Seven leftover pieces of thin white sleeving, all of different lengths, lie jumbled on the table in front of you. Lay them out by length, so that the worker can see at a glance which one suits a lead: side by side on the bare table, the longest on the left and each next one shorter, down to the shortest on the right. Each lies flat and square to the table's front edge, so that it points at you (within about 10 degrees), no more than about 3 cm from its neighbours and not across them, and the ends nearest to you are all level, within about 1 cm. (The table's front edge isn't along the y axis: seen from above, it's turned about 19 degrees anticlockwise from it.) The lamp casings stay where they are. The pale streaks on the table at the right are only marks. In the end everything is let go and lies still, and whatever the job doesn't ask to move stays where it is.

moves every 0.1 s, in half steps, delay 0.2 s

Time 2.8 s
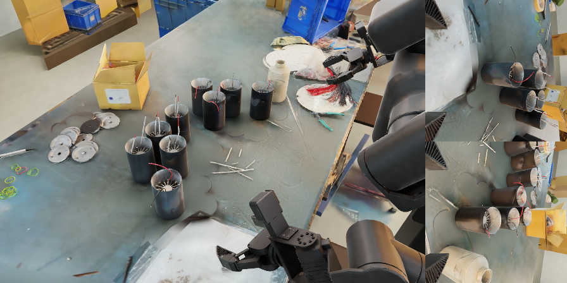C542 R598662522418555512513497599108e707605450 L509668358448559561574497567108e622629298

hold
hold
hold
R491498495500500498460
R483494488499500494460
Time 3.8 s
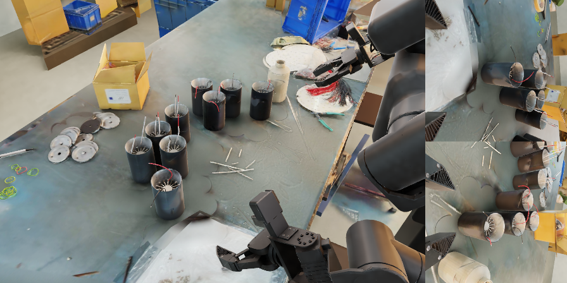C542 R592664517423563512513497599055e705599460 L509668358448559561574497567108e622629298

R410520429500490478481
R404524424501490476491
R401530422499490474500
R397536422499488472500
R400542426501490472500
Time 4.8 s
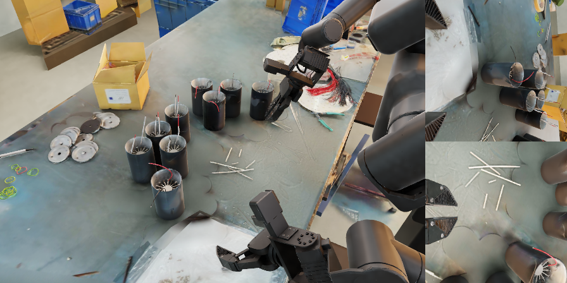C542 R546683480462592503503498600016e631581514 L509668358448559561574497567108e622629298

R406558425499492474500
R414558431499494476500
R419554436499496476500
R432550447500496480500
R439544456501496486500
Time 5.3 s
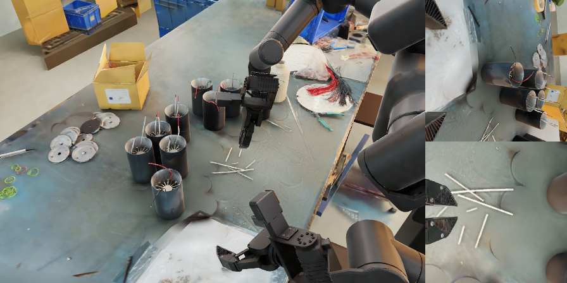C542 R523697462487599501497499600016e585581497 L509668358448559561574497567108e622629298

R458538466499498488500
R467532475499500490500e466556439
R478526486501500494500e482552460
R486524483500500496500
R495514490
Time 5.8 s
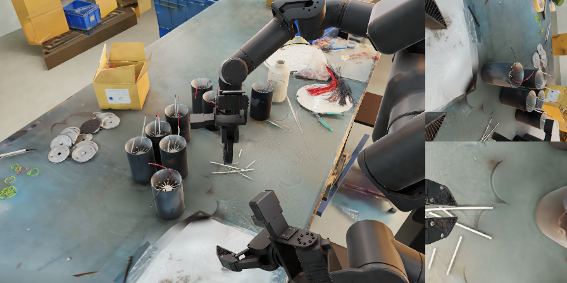C542 R511706453499600500495500600016e568592477 L509668358448559561574497567108e622629298

R498504498
hold
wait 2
R500504502
R500508500
R500512498
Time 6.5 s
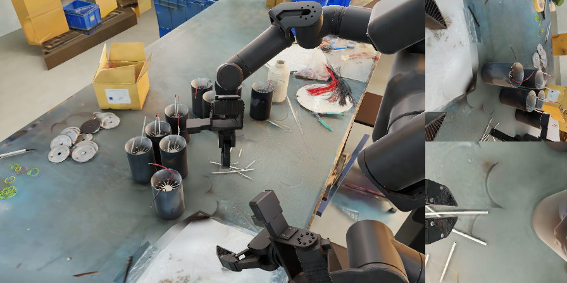C542 R509709451500600500495500600016e566596473 L509668358448559561574497567108e622629298

R500512496e504524502
R500510496e506528503
R501510492
R500510496
R500510500
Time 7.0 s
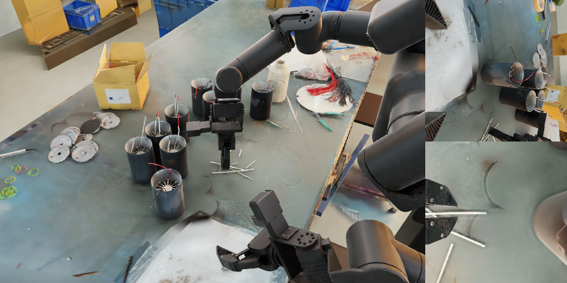C542 R509711450500600500494500600016e566600473 L509668358448559561574497567108e622629298

R500510496498498500500
R500510498
R500510498e504524496
R500510498e504526496
R499512492
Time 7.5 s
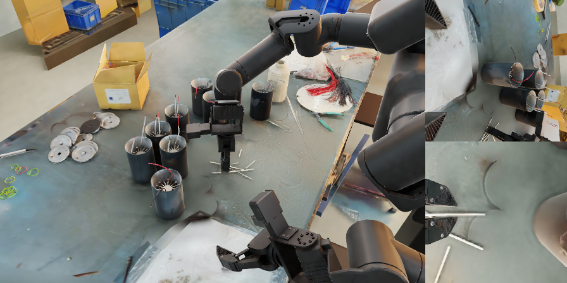C542 R509713450500600500493500600016e566602472 L509668358448559561574497567108e622629298

R500510498
R500510496
R500510498
R500508500
R500508500e504518496
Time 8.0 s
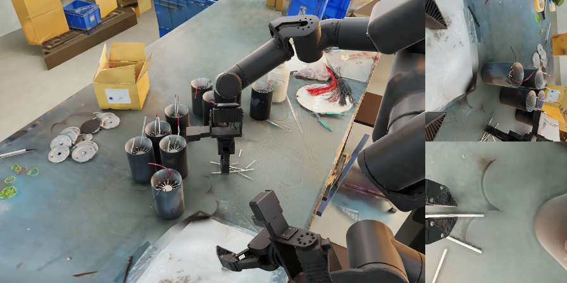C542 R509716450500600499494501600016e567605471 L509668358448559561574497567108e622629298

R500508498e504522496
R501508494
R500508500
R500508502
R500500500
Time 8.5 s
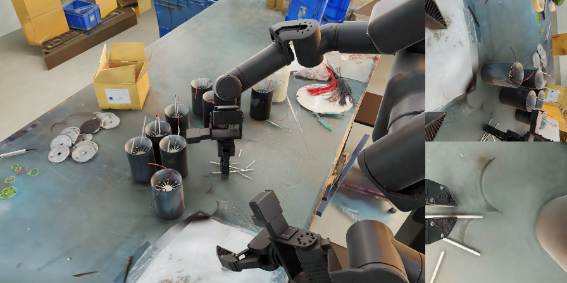C542 R509718450500600500494500600016e567608470 L509668358448559561574497567108e622629298

hold
hold
hold
R500500500500500500484
R500500500500500500484
R500500500500500500490
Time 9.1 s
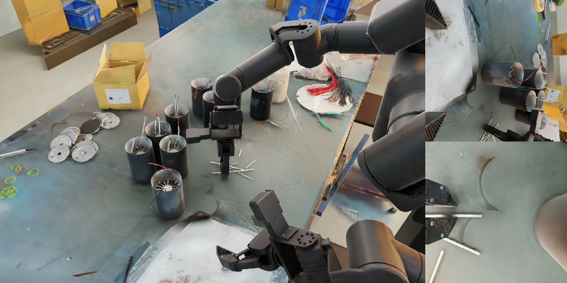C542 R509718450500600500494500600013e567608470 L509668358448559561574497567108e622629298

hold
hold
hold
R500492500
R500482500
R498470500
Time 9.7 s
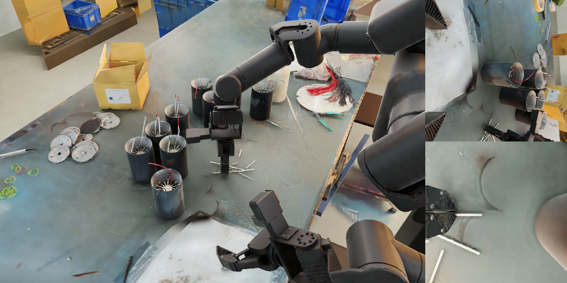C542 R509718450500600500494500600004e567608470 L509668358448559561574497567108e622629298

R496462500
R496474500
R496490502
hold
hold
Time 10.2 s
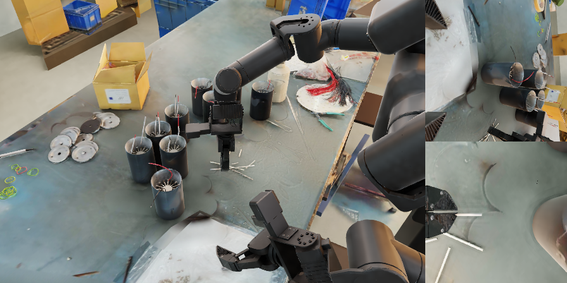C542 R509712449500600500494500600004e568605473 L509668358448559561574497567108e622629298

R507490493500506500496
R514480484500510500496
R532480460498524500496
R548482439498538500496
R568496421498546498496
R575504412498550498496
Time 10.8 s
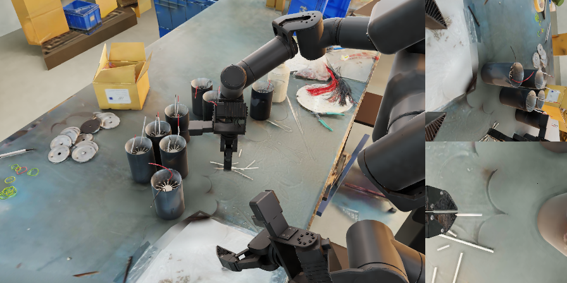C542 R513708445499600501508499600004e572607479 L509668358448559561574497567108e622629298

R577518412496546498496
R572524416496544498496
R554528438498532498496
R538530456498520498496
R518530478500508498496
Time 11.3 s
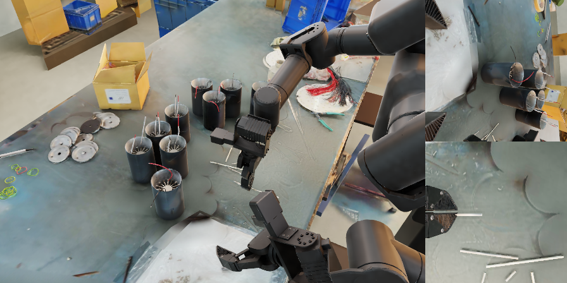C542 R529711426500600500549500587004e581618485 L509668358448559561574497567108e622629298

R509528489
R500520498
R500514500e494492499
R500506498500500500514e494490499
R496500502500500502506
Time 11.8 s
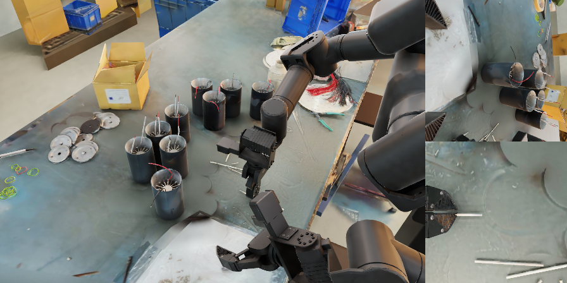C542 R532717421501600500554500584004e582623482 L509668358448559561574497567108e622629298

hold
hold
hold
hold
hold
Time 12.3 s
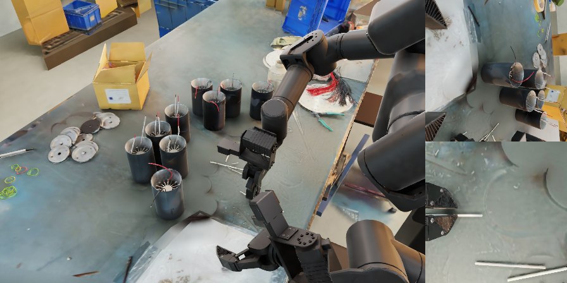C542 R532718421500600499554501584010e581622483 L509668358448559561574497567108e622629298

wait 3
R500486500
R500472500
R490466515500498500506
R479468530500496500506
R455470565502490500505
R437472591502486500500e488446517
R420482617502486502500e483446510
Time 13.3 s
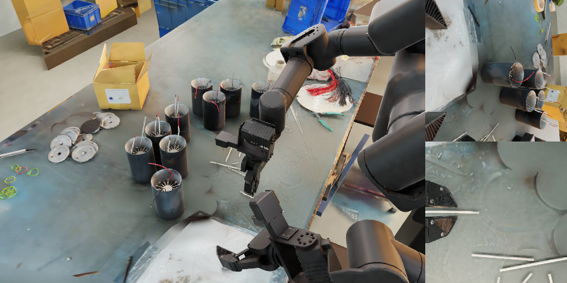C542 R530712425501600499551501586014e581618485 L509668358448559561574497567108e622629298

R415492628502484502500
R422506619502484500500
R428514604502486502500
R451520571502492500500
R471522547502496500500
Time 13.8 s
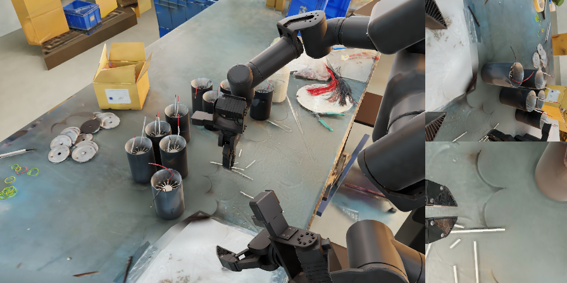C542 R512710452500600498536501593015e576608484 L509668358448559561574497567108e622629298

R486514518
R498506504
R502504496
R502504496
R502502496
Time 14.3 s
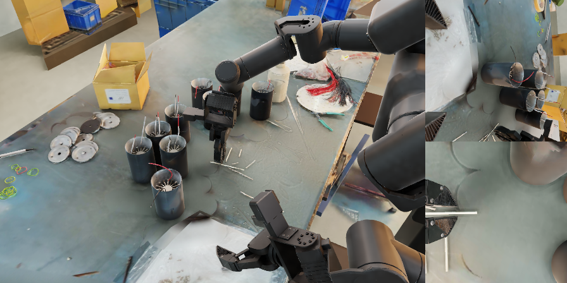C542 R506713461500600499533501594015e571608477 L509668358448559561574497567108e622629298

R504502496
R504502496
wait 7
R496508498
R492516499500498500500
R494520499
R498520498
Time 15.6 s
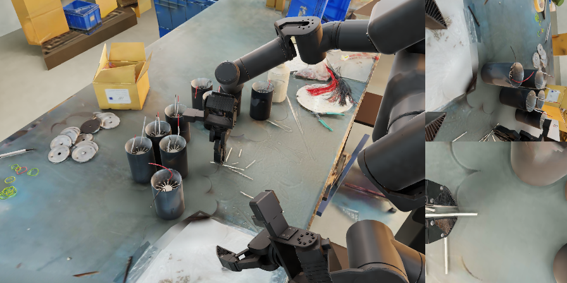C542 R505714460500600499533501594015e570609476 L509668358448559561574497567108e622629298

R502516500
R502510500
R500504500502498500484
R500502500502498500484
R500502496500498500490
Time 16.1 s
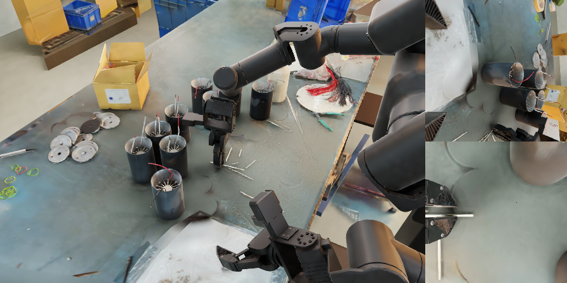C542 R505718460500600499533501595012e569611472 L509668358448559561574497567108e622629298

hold
hold
hold
R500492498
R500484498
R498470500
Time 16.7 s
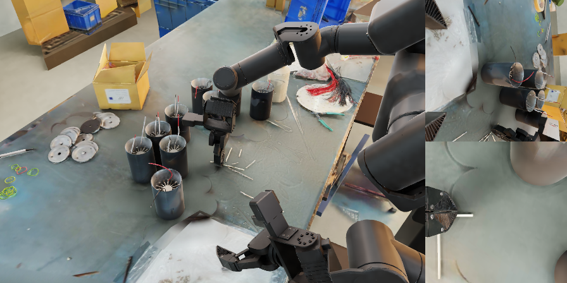C542 R505718460500600500532500595002e569610472 L509668358448559561574497567108e622629298

R494462503
R494474501e505498514
R496490500e504506504
R502500496
hold
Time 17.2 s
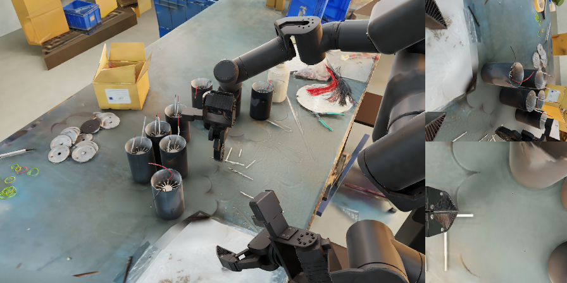C542 R505712460500600500532500595002e570608476 L509668358448559561574497567108e622629298

hold
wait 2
R505492493500502500498
R512486485
R530482463498506500498
R547482449500508500498
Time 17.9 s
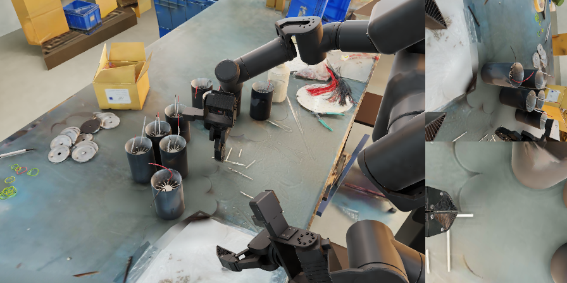C542 R506711460500600500533500595002e572609478 L509668358448559561574497567108e622629298

R569490424498510500498
R581496411496512500498
R591504404496512498498
R591510404498514498498
R581520413498512498498
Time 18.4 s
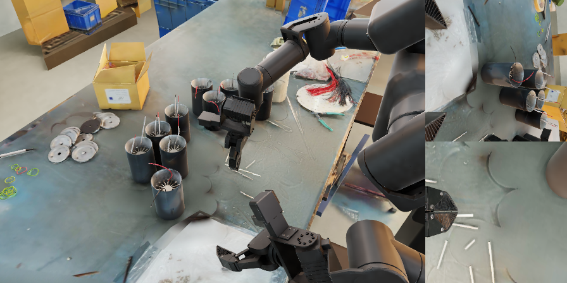C542 R520708444499600501542500591002e581612489 L509668358448559561574497567108e622629298

R575526424496510498498
R553528448498506498498e503516492
R538526464500504498498e493506491
R514522484
R505524493
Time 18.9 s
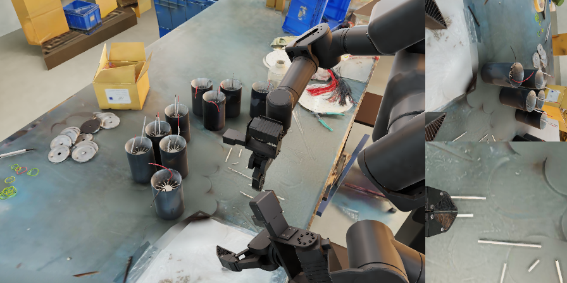C542 R537713427500600500551500586002e586620489 L509668358448559561574497567108e622629298

R500522498
R500516498
R500508498498498500514
R500504500500498500508
R500502502500500500506
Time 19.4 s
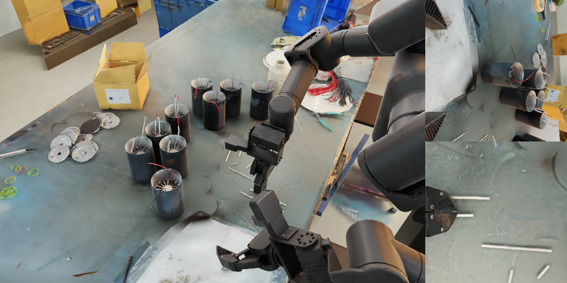C542 R538717425500600500552500586003e585621488 L509668358448559561574497567108e622629298

hold
hold
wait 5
R500486500
R500472500
R491464509500502500506
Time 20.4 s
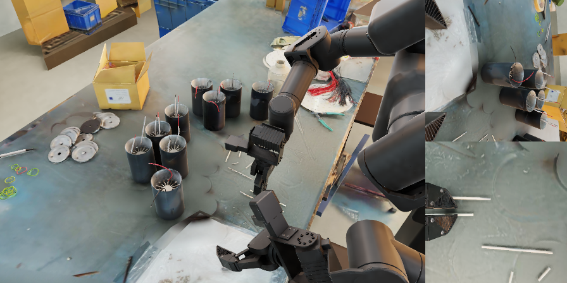C542 R538717425500600499551500586009e585621488 L509668358448559561574497567108e622629298

R482464522500502500506
R465466552500504502505e496456523
R451470573500506502500e497450524
R441488593504508502500
R445508590502508500500
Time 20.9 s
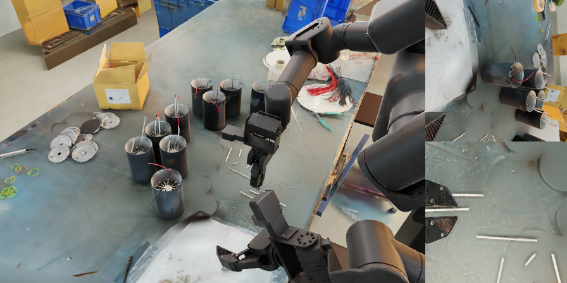C542 R535710432501600498553501585014e585616491 L509668358448559561574497567108e622629298

R460520564
R475526545
R490518515
R498506502
R501502494
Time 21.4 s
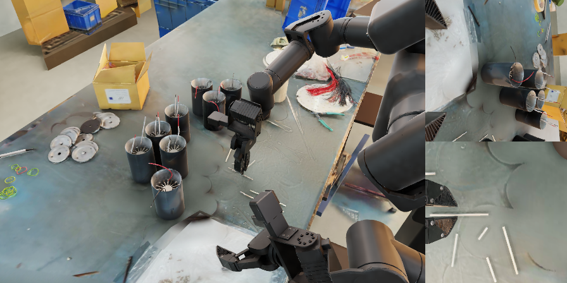C542 R524713449500600500557500582015e585611493 L509668358448559561574497567108e622629298

R502500496
R502500496
R500500496
hold
R500500496
R502500496
R502500496
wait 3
R498508496
R494516497
R494520499
R498520500
R500516500
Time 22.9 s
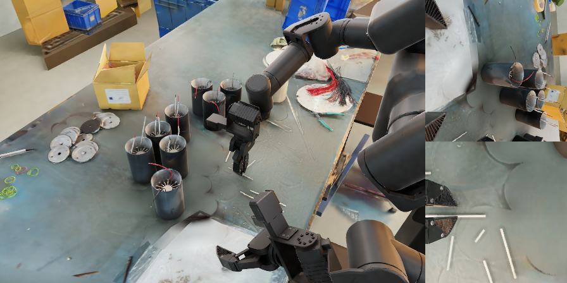C542 R524715448500600499556500583015e584612492 L509668358448559561574497567108e622629298

R502512502
R500506502500498500484
R500502500500498500484
R500500502500500500490
hold
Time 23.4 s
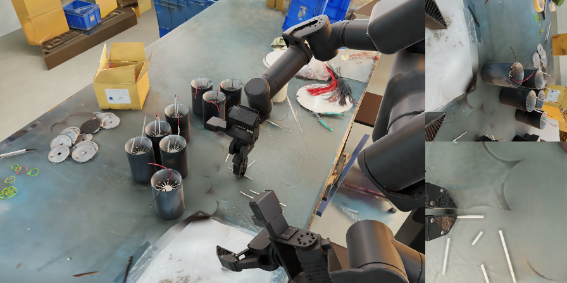C542 R523718448500600499556500583006e583614490 L509668358448559561574497567108e622629298

hold
hold
R500490502
R500482502
R498470500
R496462500
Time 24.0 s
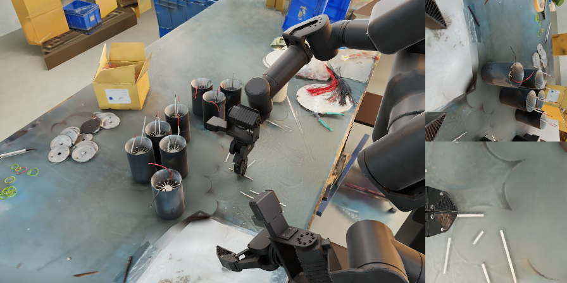C542 R524717448501600499556500583002e584613491 L509668358448559561574497567108e622629298

R494474501
R496488502
hold
hold
hold
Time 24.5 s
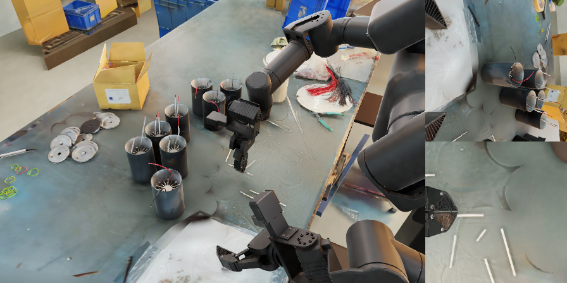C542 R524712448500600499556500583002e584611493 L509668358448559561574497567108e622629298

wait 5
R515488486
R532476475500498500498
R563480445500494500498
R587488429500494500498
R604508415498490498498
R604524417498492498498
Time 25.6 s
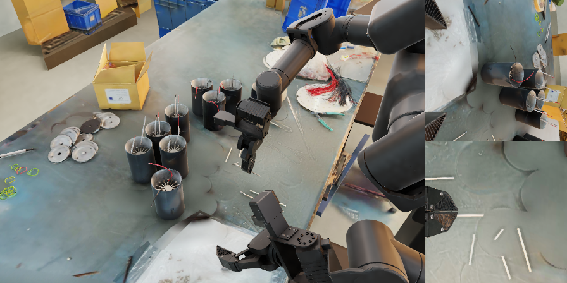C542 R532708441500600501555500583002e587611495 L509668358448559561574497567108e622629298

R582534437498494498498
R560538456498494498498e495518486
R528534477e489506487
R511528491
R498520500
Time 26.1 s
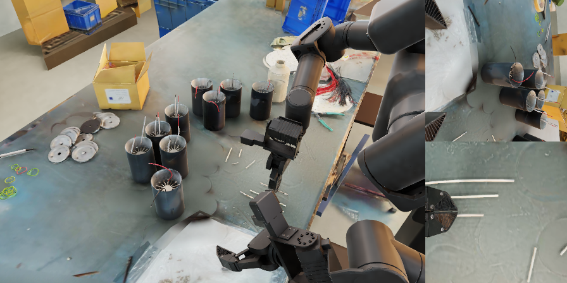C542 R551714426500600499551501586002e590617494 L509668358448559561574497567108e622629298

R500516500
R502508498500500500514
R502504496500500500508
R502504496500500500506
R502504498
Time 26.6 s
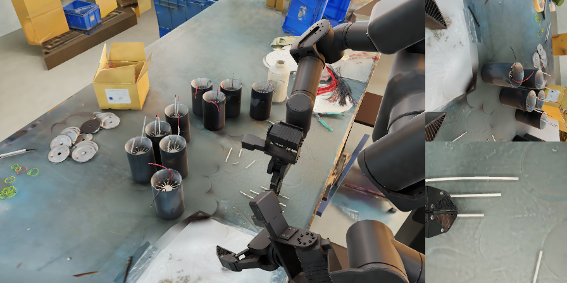C542 R551717426500600500551500586006e589618493 L509668358448559561574497567108e622629298

hold
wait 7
R500486498
R500472498
R489466511500508500506
R478472524500518500506
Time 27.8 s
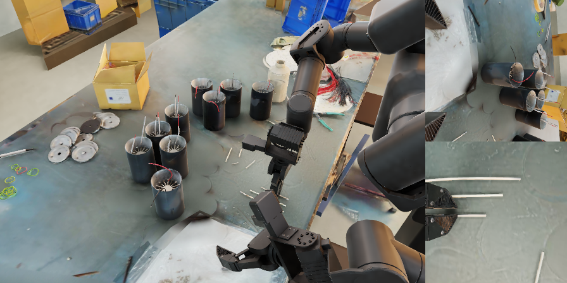C542 R552716426500600500551500586009e589618493 L509668358448559561574497567108e622629298

R462474544500536502505
R452476559500548502500e512482519
R441480574500562500500e512486517
R427482588502570500500
R421488595500574502500
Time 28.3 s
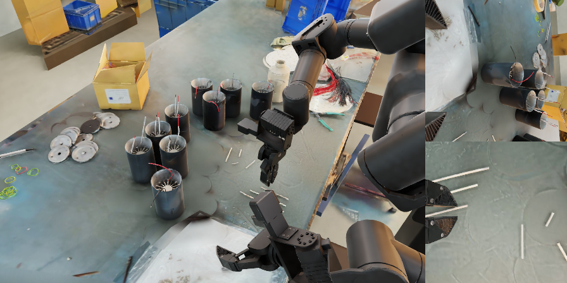C542 R544710435501600499573500568015e591615496 L509668358448559561574497567108e622629298

R423494594500576502500
R427502592500576500500
R428506584500574500500e493536475
R437512573498564500500e491542469
R448520560496556500500
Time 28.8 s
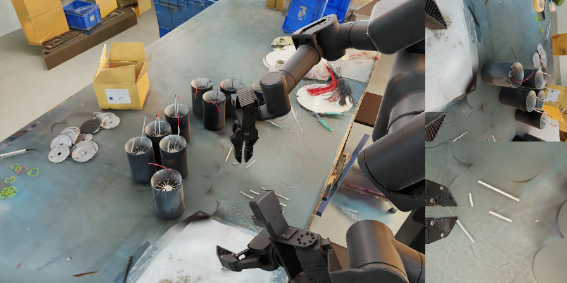C542 R525708459500600501600500508015e592617496 L509668358448559561574497567108e622629298

R464520544498542500500
R475520529500528500500
R489512511500514498500e496522480
R496504502e503516490
R501502494
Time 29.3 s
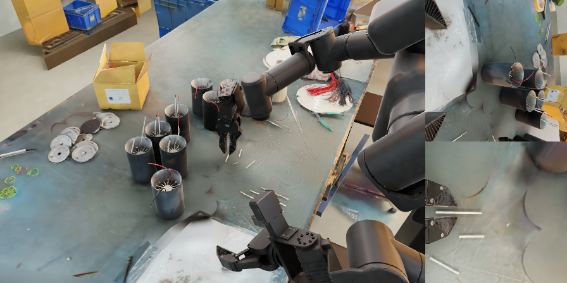C542 R514713471499600501595501470015e588623489 L509668358448559561574497567108e622629298

R500500498
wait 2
R498506504
R499514508
R501520508
R500520502
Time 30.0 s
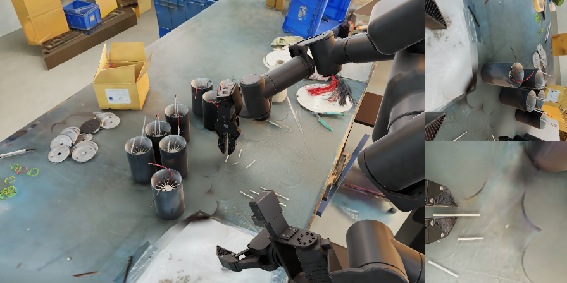C542 R514714472500600500595500469015e588625487 L509668358448559561574497567108e622629298

R500514498e507518491
R500508498e507516493
R504506496498500500484
R502502500498500500484
R502500500500500500491
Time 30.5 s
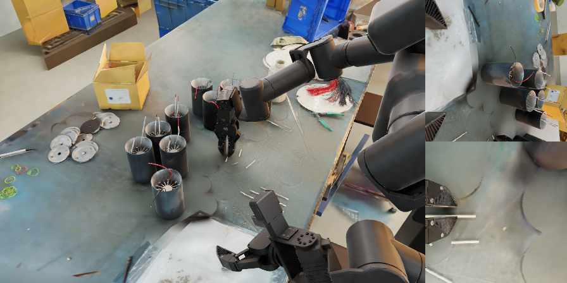C542 R514718472500600500595500469012e589628486 L509668358448559561574497567108e622629298

hold
hold
hold
R500492502
R500482502
R498470504
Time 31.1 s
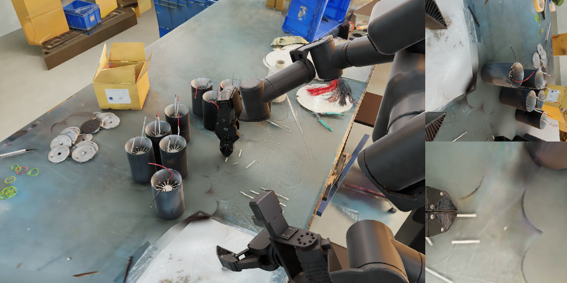C542 R514718472500600500595500469002e589628486 L509668358448559561574497567108e622629298

R496462504
R496474504
R496490502
R498496502
R498496502
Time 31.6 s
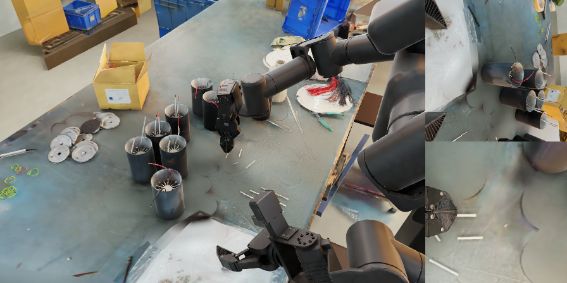C542 R514712472500600500595500469002e589626488 L509668358448559561574497567108e622629298

hold
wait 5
R511492491500490500498
R520486480500482500498
R540484462500464500498
R555486446500452500498
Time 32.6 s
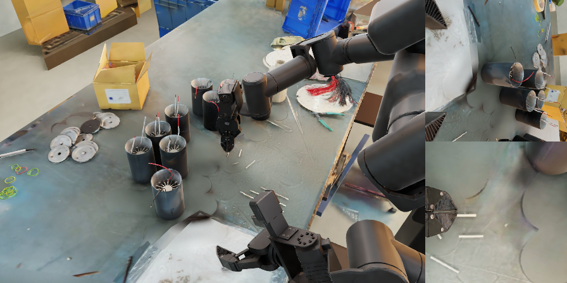C542 R515711471500600500596500473002e591626489 L509668358448559561574497567108e622629298

R571492432500440500498
R578494423500430500498
R588500418500426498498e517466532
R590504416500424498498e505462526
R588508420502424498498
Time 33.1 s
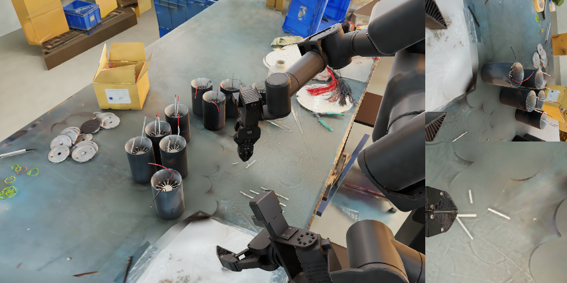C542 R531708455499600500597501523002e598623497 L509668358448559561574497567108e622629298

R584514423500428500498
R575520430500436500498
R568522439500444498498e475486493
R547522451500460498498e471486489
R531520469502472500498
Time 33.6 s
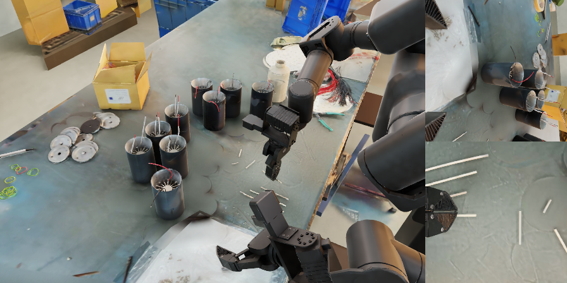C542 R551711436500600500565501576002e598618500 L509668358448559561574497567108e622629298

R514524484500486500498
R507526493
R502522500
R504516498
R504508496500500498514
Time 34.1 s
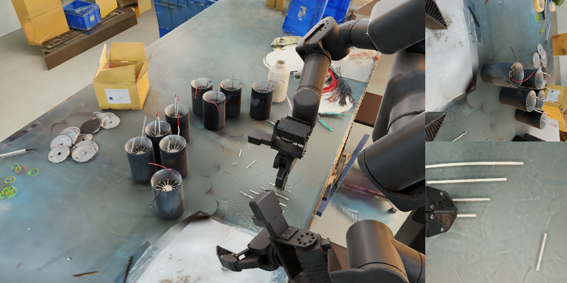C542 R556716431500600500551500586002e594618498 L509668358448559561574497567108e622629298

R504504496500500498508e492494497
R504504498500500500505e492494499
hold
hold
hold
